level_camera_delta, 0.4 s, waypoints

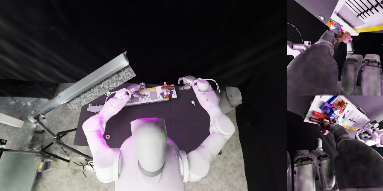R 291 1137 589, -36 93 3, 5 5 -100, 35, tips -46 -74 199, -44 -118 199, -26 -79 97, -5 -80 91, 14 -85 82. L 4 1187 548, 70 71 -8, 13 -2 99, 31, tips -43 82 193, -43 123 194, -22 83 95, -3 85 90, 15 90 78. Camera 1301, -1 91 40, 100 1 0

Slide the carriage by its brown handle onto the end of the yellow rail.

R479523488516510515502t500499500i500501500r500500500 L500500500500500500501t500501500i500499500m500500500
